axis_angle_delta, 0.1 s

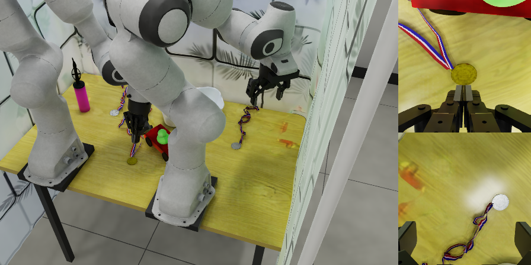R 273 -408 216, 0 1 -100, -65 76 1, 85. L 83 -14 93, -27 9 -96, -42 -91 4, 2. Camera -766 -518 1025, 69 23 -68, 32 -95 1

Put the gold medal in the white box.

right position: 0.0 0.0 0.0; gripper: 8.5
left position: -0.7 0.7 -1.8; rotation: 0.97 -0.08 -0.23 2.1; gripper: 0.0
